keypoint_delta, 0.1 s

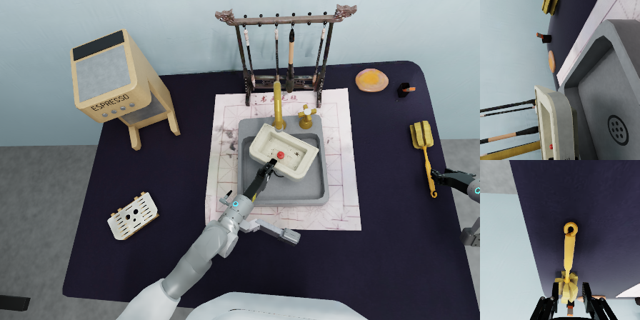R 451 794 220, -3 82 56, -100 -2 -2, 29. L -22 741 248, 52 31 80, -17 95 -26, 23. Camera 860, -15 93 34, 99 16 0

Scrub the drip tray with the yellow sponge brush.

R504502498507499500498501499 L500500500504478506496523494
